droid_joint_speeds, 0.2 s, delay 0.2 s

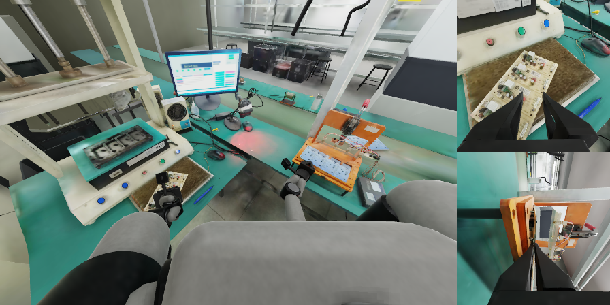R joints 19 -8 9 -93 -90 29 15, 532 -345 79, 74 -67 -4, 1 -4 100, 3. L joints 45 17 19 -139 22 42 12, 394 325 46, 74 26 -62, 33 -94 -1, 35. Torso joints 667. Base. Camera 63 59 640, 70 1 -72, 1 -100 0

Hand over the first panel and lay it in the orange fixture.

[0.00, 0.01, 0.00, -0.01, 0.00, -0.01, -0.04, 0.93, 0.00, 0.00, 0.00, 0.00, 0.00, 0.00, 0.00, 0.60, 0.000, 0.000, 0.000, 0.00]
